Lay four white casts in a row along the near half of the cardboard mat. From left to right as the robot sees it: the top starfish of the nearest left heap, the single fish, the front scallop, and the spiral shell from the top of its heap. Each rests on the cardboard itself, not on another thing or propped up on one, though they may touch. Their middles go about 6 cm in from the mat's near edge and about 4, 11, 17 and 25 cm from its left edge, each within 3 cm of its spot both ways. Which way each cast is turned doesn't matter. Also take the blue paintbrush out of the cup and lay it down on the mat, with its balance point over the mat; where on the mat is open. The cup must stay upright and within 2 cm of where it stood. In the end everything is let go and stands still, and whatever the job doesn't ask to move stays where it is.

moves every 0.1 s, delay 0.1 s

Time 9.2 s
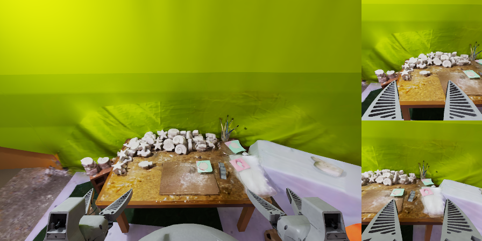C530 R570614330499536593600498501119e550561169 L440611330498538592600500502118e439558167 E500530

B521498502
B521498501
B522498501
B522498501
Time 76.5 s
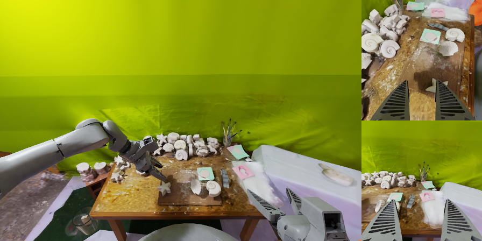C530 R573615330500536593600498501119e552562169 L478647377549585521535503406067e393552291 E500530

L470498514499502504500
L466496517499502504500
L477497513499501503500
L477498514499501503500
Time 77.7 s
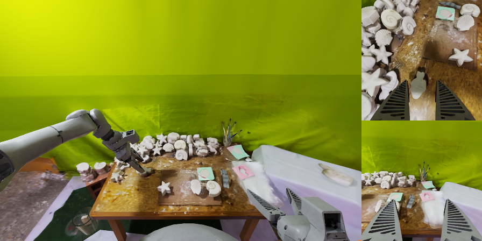C530 R573615330500536593600498501119e552562169 L450650389541590515530502405067e397547298 E500530

L494504503e504491507
L493497508
L494497506
L496501502
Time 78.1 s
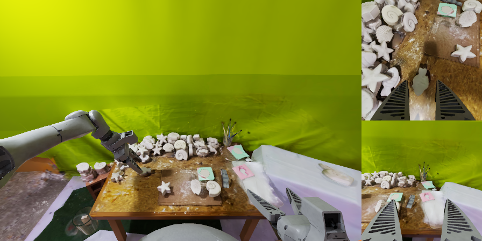C530 R573615330500536593600498501119e552562169 L448652390541590515530502405067e397545300 E500530

L497502501
L496502501499501500500
L498502501e504494505
hold
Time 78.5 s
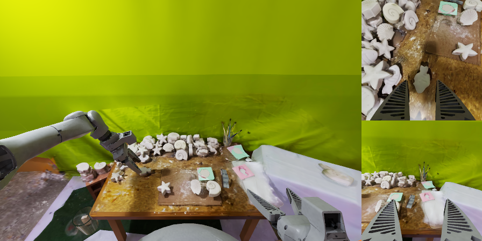C530 R573615330500536593600498501119e552562169 L446654390540591513529501404067e398545301 E500530

L500495504
L500497502
hold
hold
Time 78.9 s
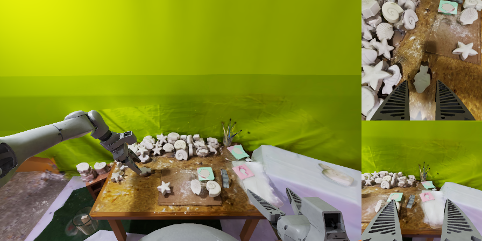C530 R573615330500536593600498501119e552562169 L446653391541590514529501404067e399544302 E500530

hold
hold
hold
hold
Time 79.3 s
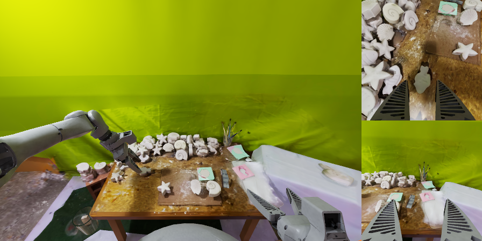C530 R573615330500536593600498501119e552562169 L446652391541590514529501404067e399544302 E500530

L503508502
L507516503500501501500
L510520502
L510520501
L507516500
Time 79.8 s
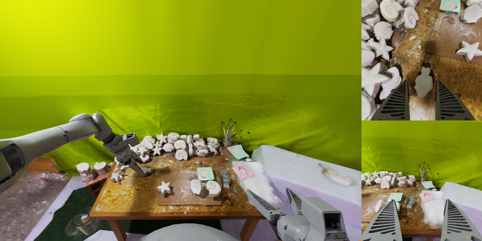C530 R573615330500536593600498501119e552562169 L449658393540590514529502404067e402546304 E500530

L505513499
L502509499
L501506498
L501504498500500500495
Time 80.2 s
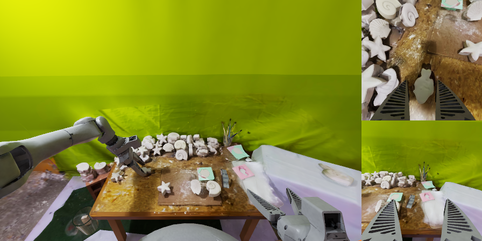C530 R573615330500536593600498501119e552562169 L451661393541590514529502404067e403548305 E500530

L500503498500500500495
L500502498500500500492e501496502
L501501499500500500492e501496502
L500497503501500500492
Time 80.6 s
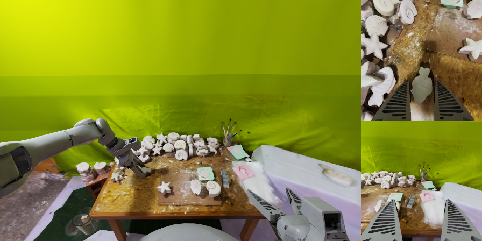C530 R573615330500536593600498501119e552562169 L450662392540590514529502404056e403548305 E500530

L501499501500500500492
L500503497499501500492
L500502498499500500492
L500502499500500500492
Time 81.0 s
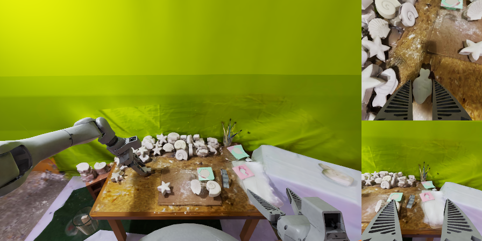C530 R573615330500536593600498501119e552562169 L451661393541590514528502404048e404547305 E500530

L500502499500500500495
L500501499500500500495
L500497499500500500506
L500494499
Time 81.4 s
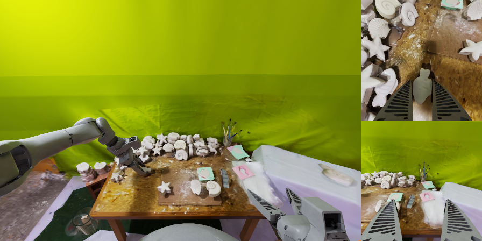C530 R573615330500536593600498501119e552562169 L451661392541590514528502404048e403547305 E500530

L500485500
L500476501
L500468502
L500463503
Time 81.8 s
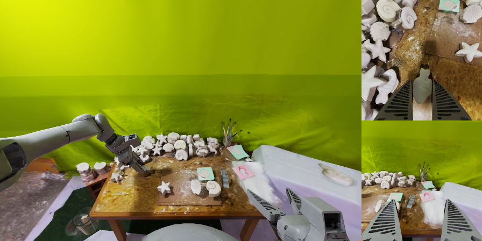C530 R573615330500536593600498501119e552562169 L450655392540591513528502404048e401544304 E500530

L500475503
L500489503
L501496501
L502496501
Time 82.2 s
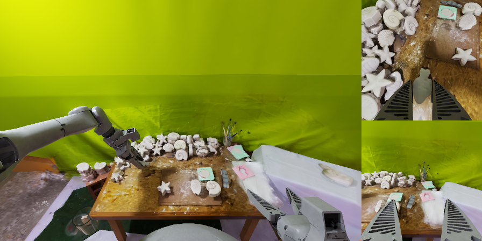C530 R573615330500536593600498501119e552562169 L450649392540591514528502404048e399541303 E500530

L501496501
L501497501
hold
hold
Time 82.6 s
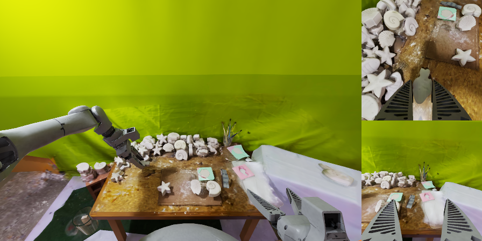C530 R573615330500536593600498501119e552562169 L451648392541590514529502404048e399541303 E500530

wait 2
L512499493
L525498485
L530499480
L530500479
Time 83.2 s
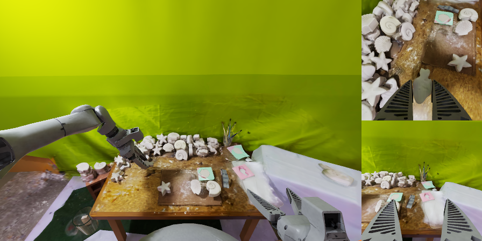C530 R573615330500536593600498501119e552562169 L461646387541590514529502404048e398541301 E500530

L530500479499501501500
L520501485
L520500486
L527499483
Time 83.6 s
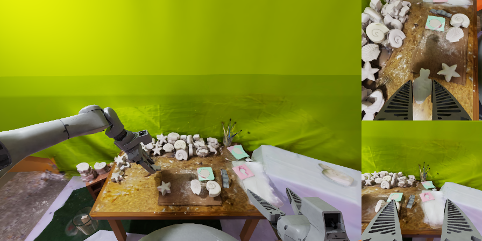C530 R573615330500536593600498501119e552562169 L469646382540590514528502404048e397541300 E500530

L531500479
L521501485
L522501485
L528500483500501500500
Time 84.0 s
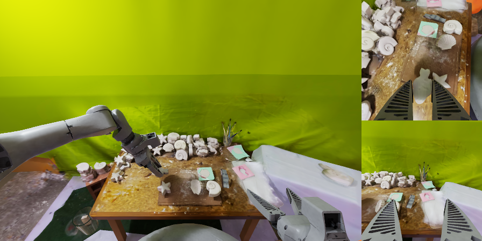C530 R573615330500536593600498501119e552562169 L478645376540591514528502404048e397542300 E500530

L533500478
L523500485
L523501485
L528501483
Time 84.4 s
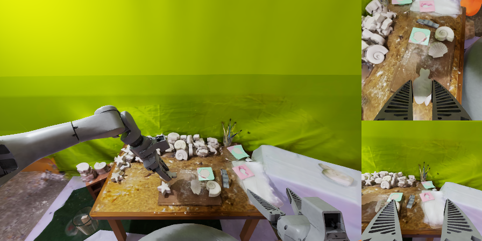C530 R573615330500536593600498501119e552562169 L489644369540591514528502404048e399545301 E500530

L533501478
L523502484
L517514487500502500500
L515523490
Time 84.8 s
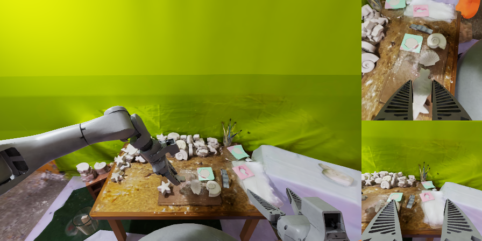C530 R573615330500536593600498501119e552562169 L498645364541590513527502404048e401548303 E500530

L516525489
L510517492
L504516496
L500517500
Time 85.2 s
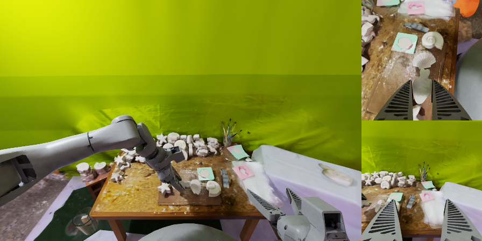C530 R573615330500536593600498501119e552562169 L502651361541590513526502403048e403552303 E500530

L500517500
L500514500
L500512500
L500510500
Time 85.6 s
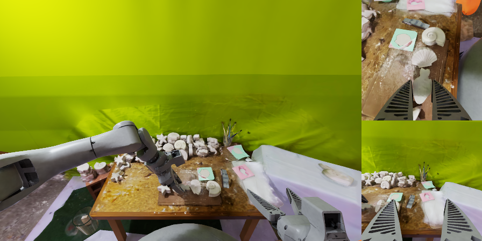C530 R573615330500536593600498501119e552562169 L502656360541590513526502403048e404554303 E500530

L500509500
L500509500
L500509500
L500509500
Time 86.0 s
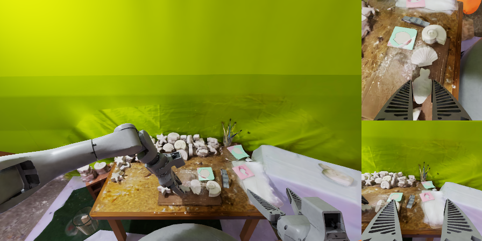C530 R573615330500536593600498501119e552562169 L502658361541590513526502403048e404555303 E500530

L500507500
L500505500500500500514
L499504500500500500514
L499504500500500500510
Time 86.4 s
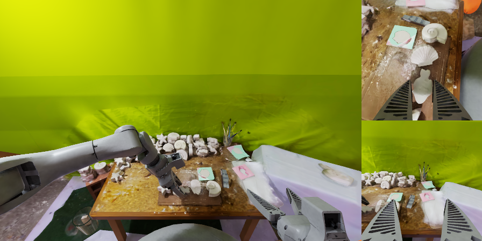C530 R573615330500536593600498501119e552562169 L503659361541590513526502403059e404556303 E500530

L499503500
L499503499
L499503499
L499502500
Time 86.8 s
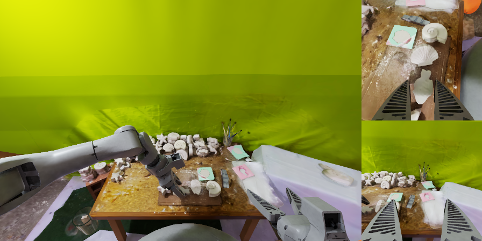C530 R573615330500536593600498501119e552562169 L502660360541590512526502403060e404556303 E500530

hold
hold
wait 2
R500501513501501500460 L497487499
R500502526502502499460 L493474498
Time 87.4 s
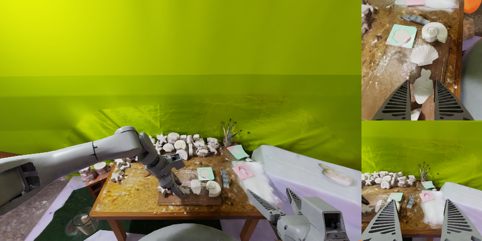C530 R573615331500536593600498500099e552566171 L502659360541590512526502403060e403555302 E500530

R500503535503502499460 L489466499
R500502539504502499460 L484468499
R500501539504503499464 L483470499
R499500538504503499488 L476474499
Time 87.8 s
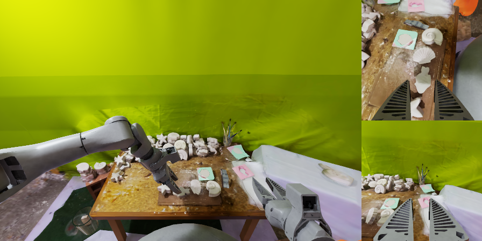C530 R573617345504532595600497496029e553580180 L496647359541590513526502403060e398549299 E500530

R500501538503502498500 L470479499
R500502539503502498500 L467481499
R500500525503501499500 L480487500
R500499524503502500500 L479487501
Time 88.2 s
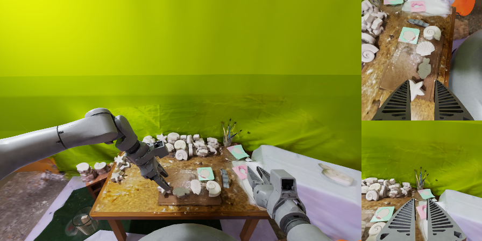C530 R573618358507528596600496494029e552593193 L485641359540591513527502404060e392542293 E500530

R500501531503503499500 L473484499
R500501537503503499500 L466482501
R500500524 L478487502
R500500524502501499500 L478487501
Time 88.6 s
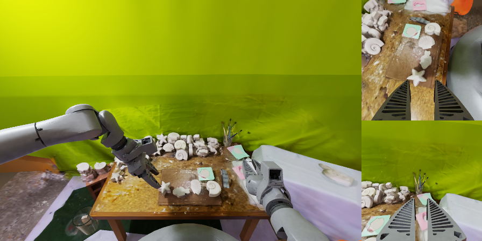C530 R573618369510525596599495490029e551599203 L474637358541591512526501404060e387537287 E500530

R500503531503502499500 L473485499
R500502538503503499500 L466483501
R500498525503502499500 L478488502
R500498525503502499500 L479488503
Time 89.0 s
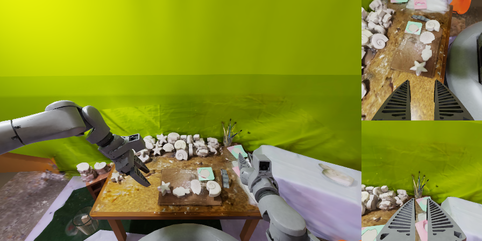C530 R573620380513522597599494488029e550604213 L464632357541590512526501403060e384532281 E500530

R500501532503502499500 L475486501
R499500538504502499500 L469484502
R499498539504503499500 L481489502e496498488
R499498539504503499500 L493494502e499503495
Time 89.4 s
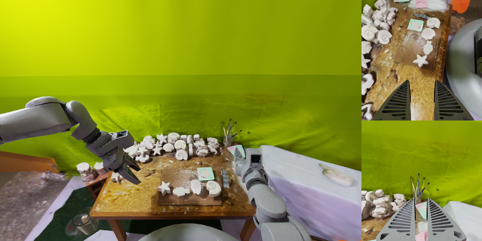C530 R574622393517519597598493484029e549607225 L455626359541590514526503403060e382529276 E500530

R499498540504502499500 L500506494
R499499539504502499500 L501503497
R499498539504503499500
R499498539504503499500
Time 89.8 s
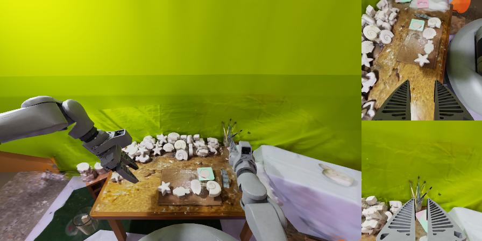C530 R574623408521514597598493480029e547609239 L455628357541590513526502403060e382530275 E500530

R499499539504502499500e503500538
R501499539503502499500e505499538
R502499539503502499500
R502500539503501499500
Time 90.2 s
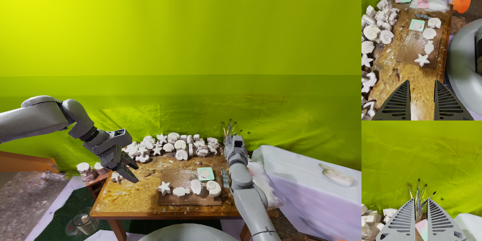C530 R575625423525510596597492476029e548608254 L455628357541590513526502403060e382530275 E500530

R503501537
R507500533
R507499524
R506499519
